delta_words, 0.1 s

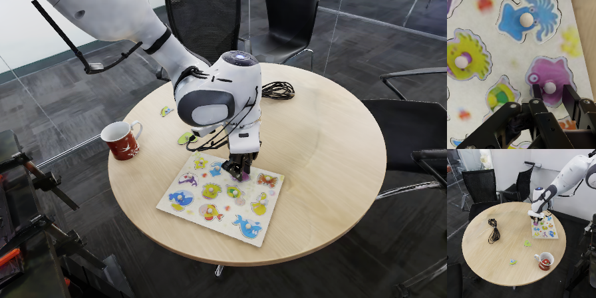R 2 566 432, -3 100 -1, 69 3 72, 30. Camera 589, -7 73 68, 100 9 0

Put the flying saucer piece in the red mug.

R right 4 down 2 away 2 tipaway 0 close 1
